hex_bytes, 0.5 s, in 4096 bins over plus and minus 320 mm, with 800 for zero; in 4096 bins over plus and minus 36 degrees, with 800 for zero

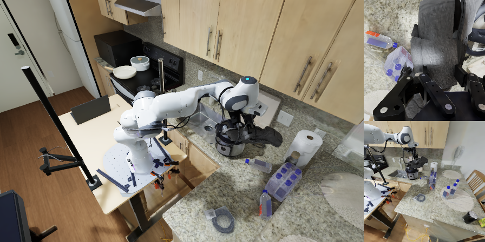R 379 729 759, 23 97 7, -7 -5 100, 49. Camera 1353, 0 66 75, 100 0 0

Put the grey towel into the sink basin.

7E18CD72C7B478362CE6F
